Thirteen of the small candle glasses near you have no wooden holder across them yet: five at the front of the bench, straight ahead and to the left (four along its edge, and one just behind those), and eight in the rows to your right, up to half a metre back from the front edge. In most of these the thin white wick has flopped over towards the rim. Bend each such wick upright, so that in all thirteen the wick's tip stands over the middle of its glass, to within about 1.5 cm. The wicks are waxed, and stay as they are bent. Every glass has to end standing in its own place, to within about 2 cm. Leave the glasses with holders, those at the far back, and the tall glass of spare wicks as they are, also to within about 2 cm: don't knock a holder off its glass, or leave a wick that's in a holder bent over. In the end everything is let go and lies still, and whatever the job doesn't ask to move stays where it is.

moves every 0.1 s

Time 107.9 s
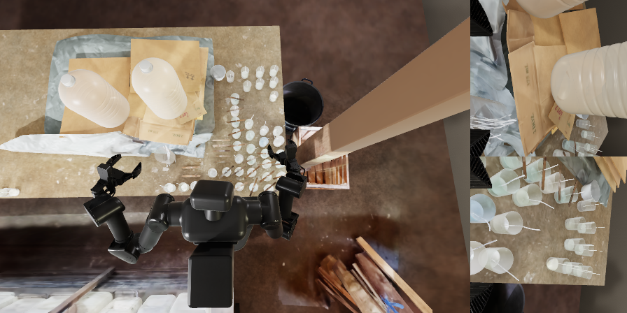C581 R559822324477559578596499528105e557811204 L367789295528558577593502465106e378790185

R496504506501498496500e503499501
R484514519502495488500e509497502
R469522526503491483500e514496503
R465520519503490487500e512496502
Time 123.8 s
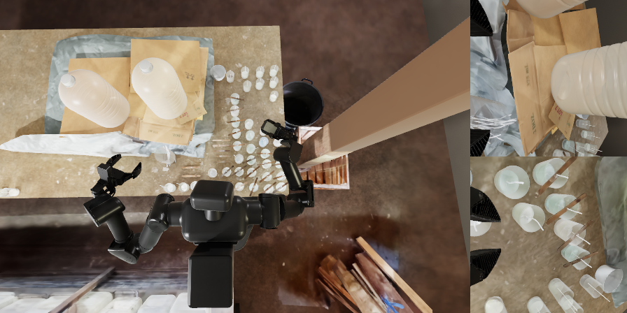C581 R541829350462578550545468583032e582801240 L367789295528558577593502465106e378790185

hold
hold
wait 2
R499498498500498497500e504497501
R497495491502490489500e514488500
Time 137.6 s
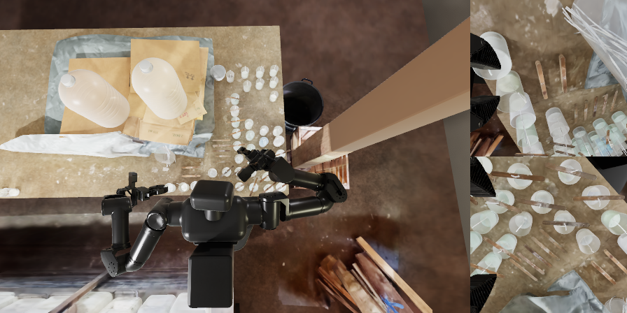C581 R512803294470594517433467566090e605761248 L397838256569568524572436472033e378771171

L511497497
L507499497
L505500498
L498478500
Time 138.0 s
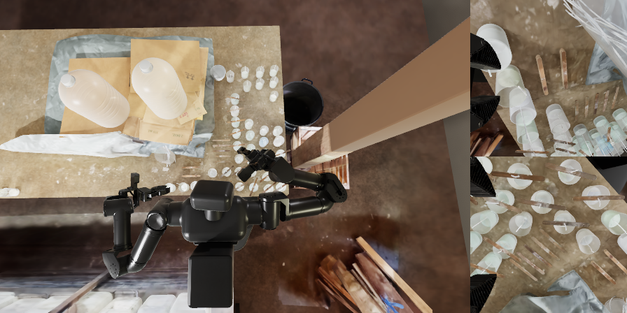C581 R512803294470594517433467566090e605761248 L400836255570568524572436472033e379771169

L494457502
L492469503
L495490503
hold
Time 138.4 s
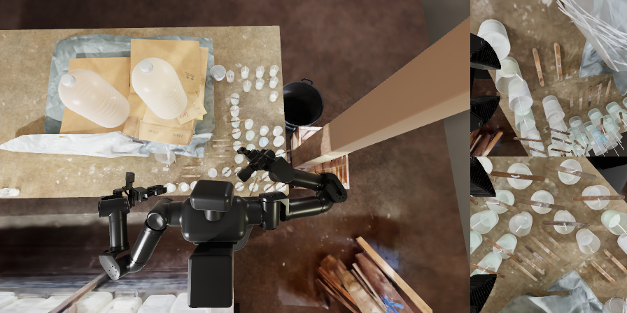C581 R512803294470594517433467566090e605761248 L398827255569568524572436472033e378769170

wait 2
L500500502501501502500e498499501
L501501506501505505500e489493506
L504502510501510510500e477486513
L507502514502514513500e469481521
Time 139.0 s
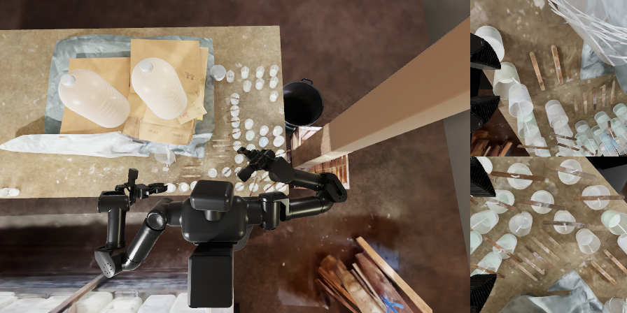C581 R512803294470594517433467566090e605761248 L399828259564574519575444465033e372766174

L512502515503516514500e466478526
L516503514504518513500e466477531
L519504511504518512500e469478533
L520504507503515510500e474481532
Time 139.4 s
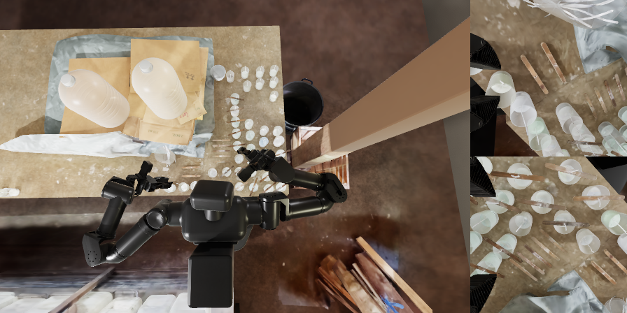C581 R512803294470594517433467566090e605761248 L406829265553584510573460445033e359758185

L518502504502512507500e480486528
L512501502502508504500e488491518
L505501501501504502500e495496507
hold
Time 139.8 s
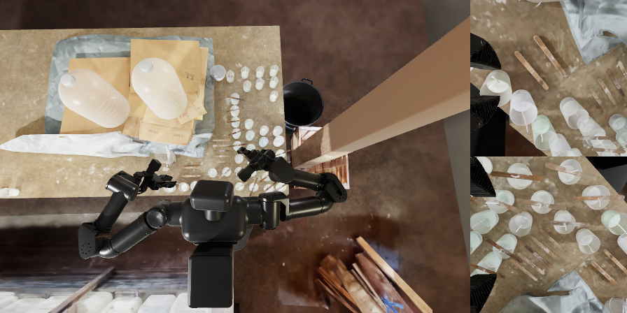C581 R512803294470594517433467566090e605761248 L410829265550587507570465437033e355755192

hold
hold
hold
L502506498
L503511497
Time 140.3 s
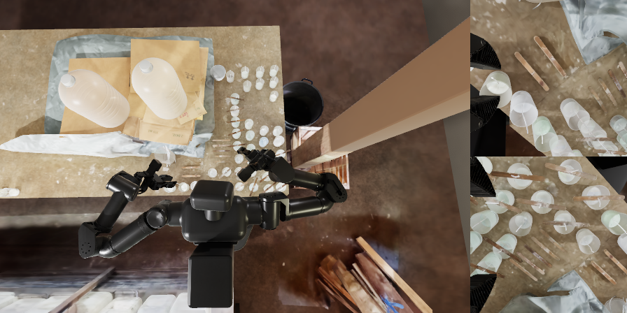C581 R512803294470594517433467566090e605761248 L410831265549587507570465437033e355755192

L504514494
L504515494
L504515494
L503514494e499494500
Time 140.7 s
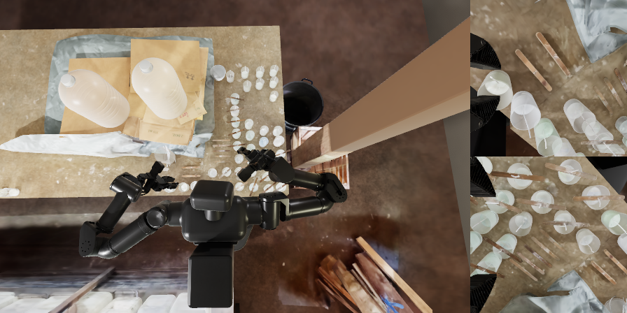C581 R512803294470594517433467566090e605761248 L412836264549587507569465437033e355755191

L503514494e499493501
L502512495
L504511494
L506511494
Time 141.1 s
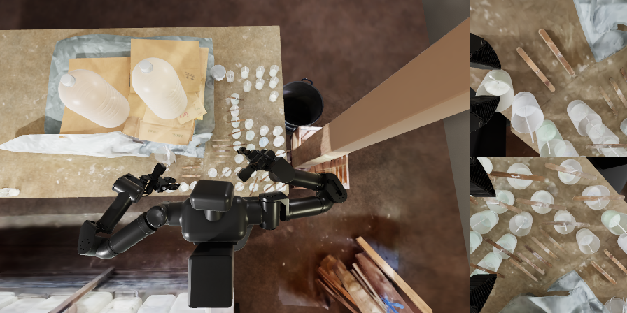C581 R512803294470594517433467566090e605761248 L413841262549587507570465437033e355753191

L506509494
L508502493
L510497492
L512495490
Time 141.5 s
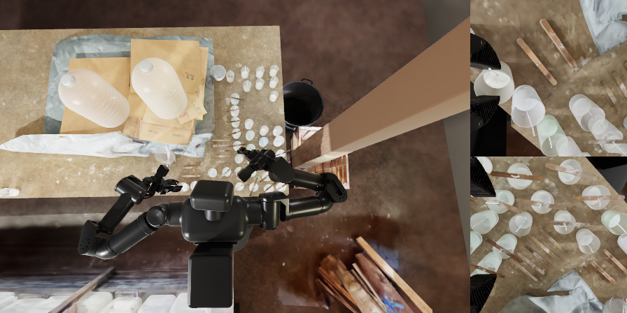C581 R512803294470594517433467566090e605761248 L416842259549587506569465437033e355753191

L510495492
L510496492e501495496
L510497493e501494497
L509498492
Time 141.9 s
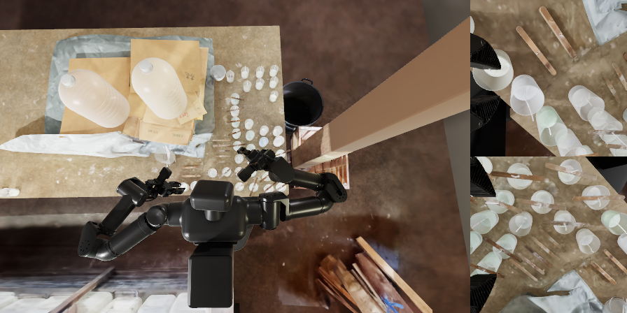C581 R512803294470594517433467566090e605761248 L420840257549587507569465437033e356752189

L506498495
L504500496
L499480500
L494460503
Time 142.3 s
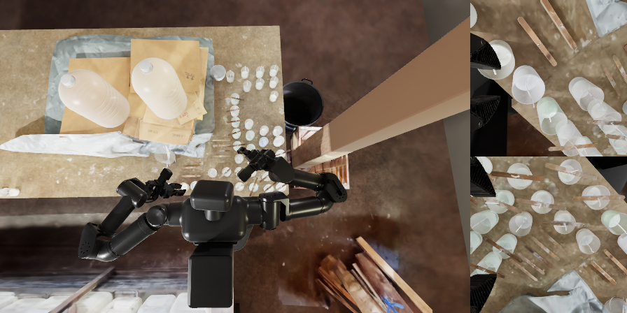C581 R512803294470594517433467566090e605761248 L422837254550586504569463438033e356752188

L492471509e502493496
L494491508503499502500e500493499
hold
hold
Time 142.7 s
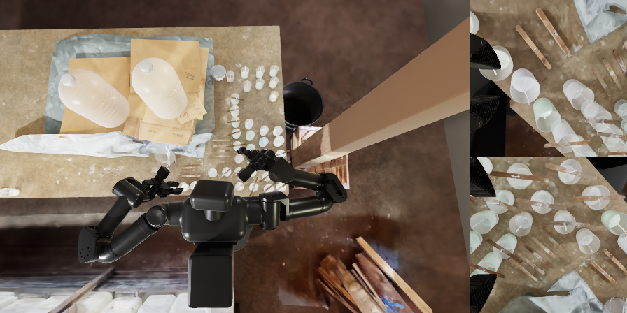C581 R512803294470594517433467566090e605761248 L420830256549587507570465437033e356751188

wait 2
L503500500499500499500e498500503
L510499502498501496500e494501511
L518499504497503494500e488502523
L525498506495503492500e484503535
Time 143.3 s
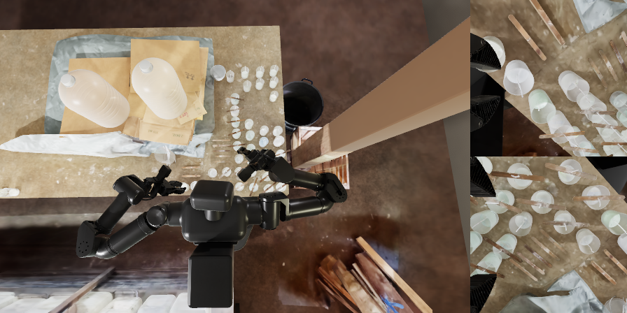C581 R512803294470594517433467566090e605761248 L426829257555583503566458438033e353751194

L530497506493503491500e482503545
L531497506491503492500e483501552
L529497504489502494500e486498559
L525498504487501497500e490494562
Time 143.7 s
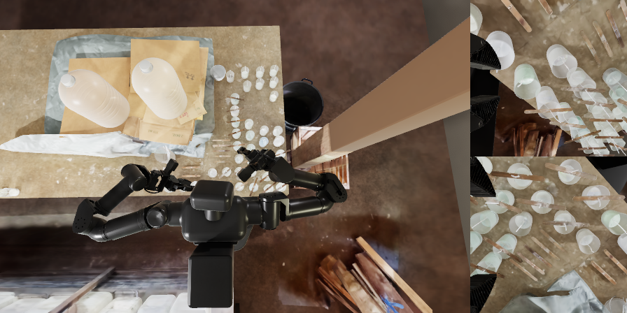C581 R512803294470594517433467566090e605761248 L437828259563577492560445442033e347751212

L521499504486500500500e495491563
L515502505486500503500e500489561
L510505505487499505500e504488556
L506506505488499507500e507488548
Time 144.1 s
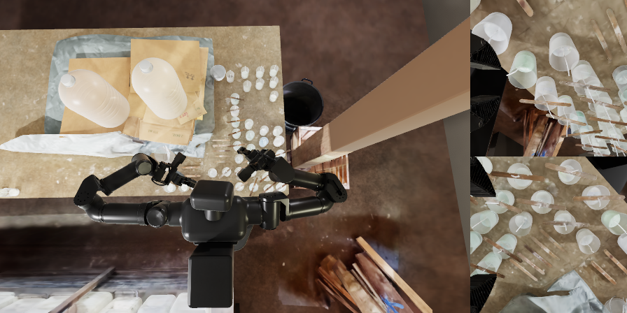C581 R512803294470594517433467566090e605761248 L445828260561576475562435456033e347747238

L501506506491499508500e508486540
L499506507494499507500e508488529
L498504504496499504500e505492517
L498502502e502496506
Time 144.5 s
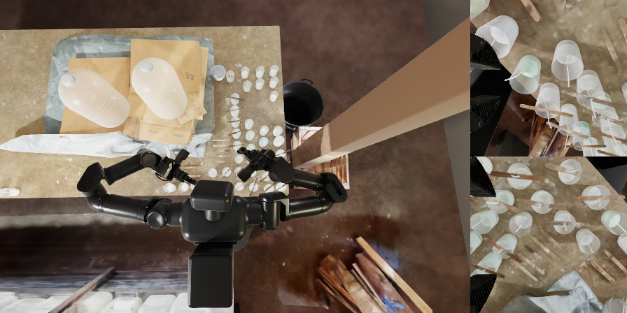C581 R512803294470594517433467566090e605761248 L445830262555578470568437462033e349743249

hold
hold
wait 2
L504504498
L507509496
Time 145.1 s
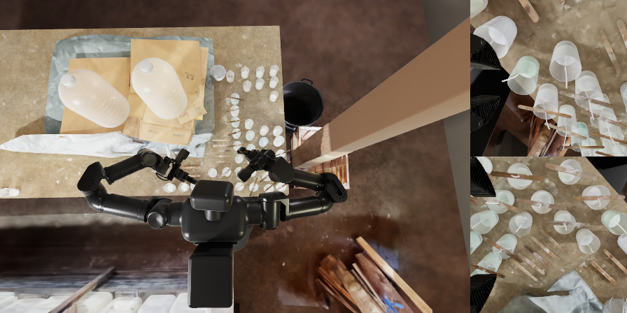C581 R512803294470594517433467566090e605761248 L446831262556578470568437462033e350743250

L508512493
L508512492
L506508494
L506508494
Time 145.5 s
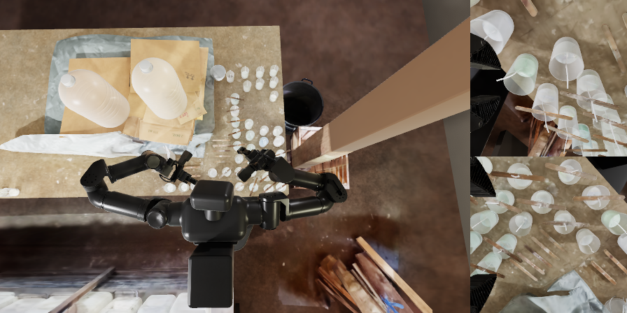C581 R512803294470594517433467566090e605761248 L449835260556578470568437462033e351744254

L507510494
L508512492
L508512492
L506508494
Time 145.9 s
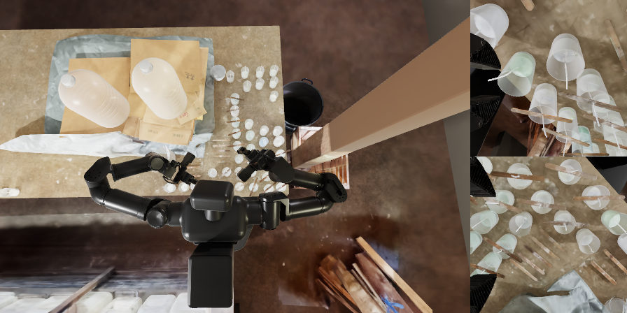C581 R512803294470594517433467566090e605761248 L451838259556578470568437462033e352745257

L507507494
L509508494
L511509492
L508506494
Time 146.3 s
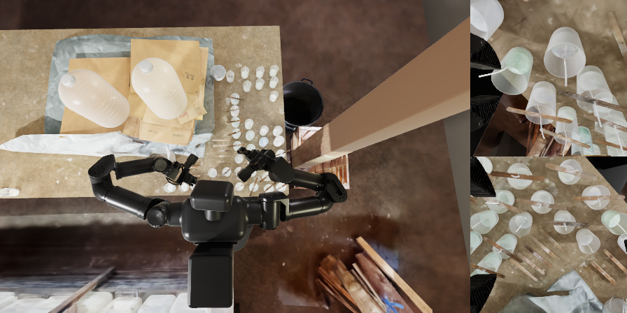C581 R512803294470594517433467566090e605761248 L455842257555578470568437462033e354746261

L508501495
L511497496
L514495495
L512496496
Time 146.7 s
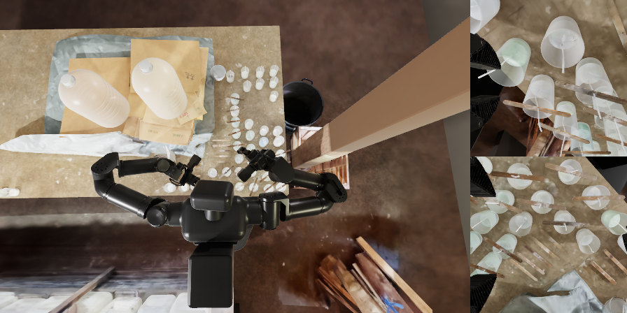C581 R512803294470594517433467566090e605761248 L459841256555578470568437462033e356747264

L512497496
L513497497
L510498497
L506499497
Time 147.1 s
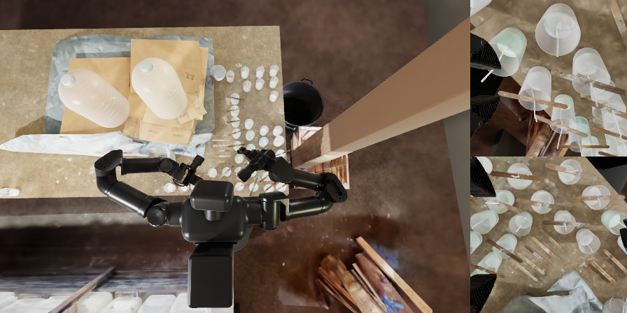C581 R512803294470594517433467566090e605761248 L463840255555578470568437462033e358747267

L505500498
L499479499
L493458500
L495468504
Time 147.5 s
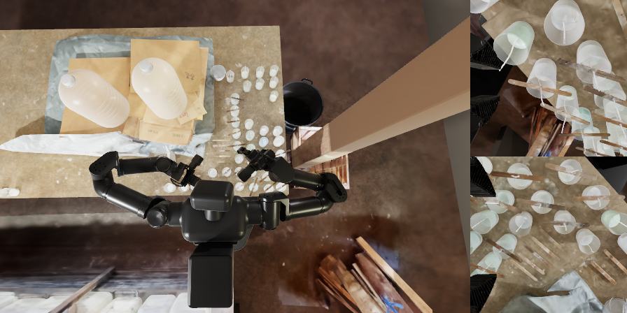C581 R512803294470594517433467566090e605761248 L463831254555577469568437463033e356744264

L499489505
hold
hold
hold
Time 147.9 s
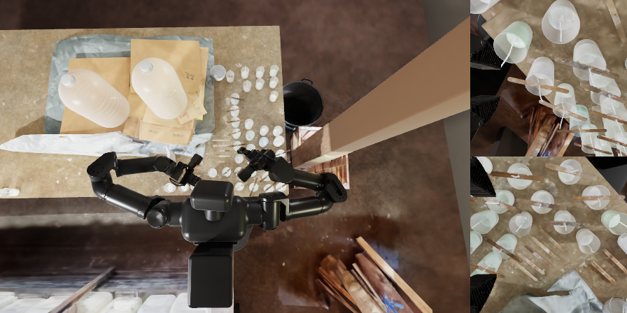C581 R512803294470594517433467566090e605761248 L462829255555578470568437462033e355743263

L490482511500500500529
L481464521500500500529
L477455533502499500540
L476454534502499500538
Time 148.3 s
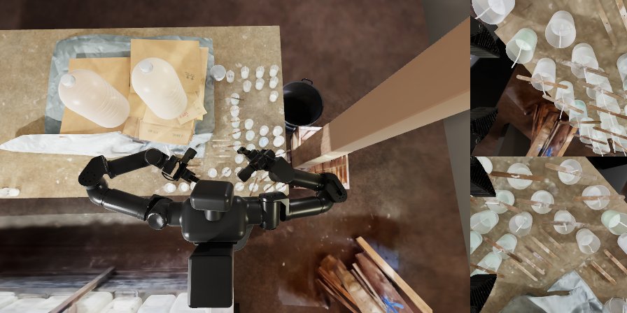C581 R512803294470594517433467566090e605761248 L455815261555577468568436463069e353737257

L476455534503499500528
L476456533503499500515
L485474521502499500505
L495491510
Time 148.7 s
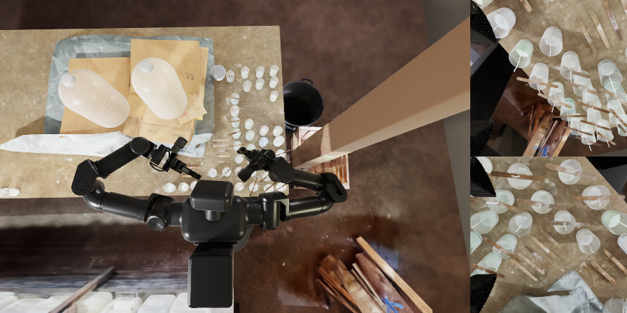C581 R512803294470594517433467566090e605761248 L448802271555578470568437462091e351733253

hold
hold
hold
hold
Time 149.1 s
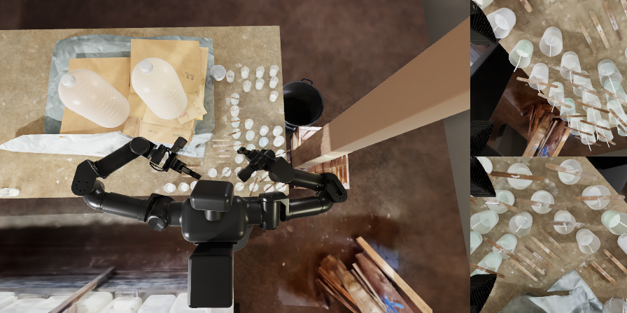C581 R512803294470594517433467566090e605761248 L448802271555578470568437462091e351733253

hold
hold
hold
hold
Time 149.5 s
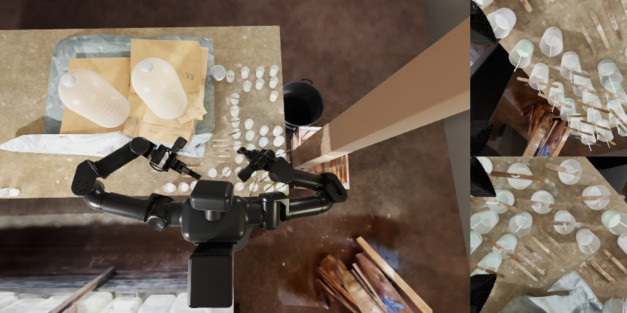C581 R512803294470594517433467566090e605761248 L448802271555578470568437462091e351733253

hold
hold
hold
hold
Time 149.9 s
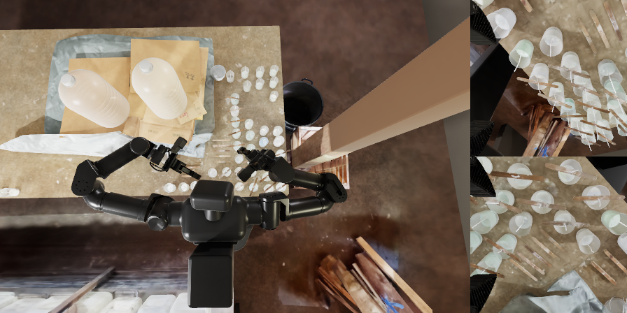C581 R512803294470594517433467566090e605761248 L448802271555578470568437462091e351733253

done
